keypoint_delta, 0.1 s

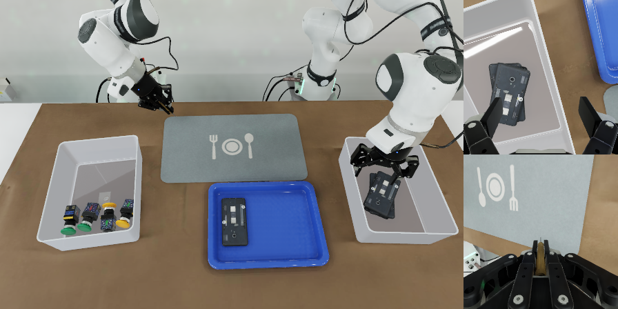R -199 736 713, 47 88 5, -88 47 -9, 11. L 399 691 420, -1 99 -11, -95 3 30, 87. Camera 853, 2 81 58, 100 -2 0

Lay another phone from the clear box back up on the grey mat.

R500500500490506498510495500 L576511518506499544494503496
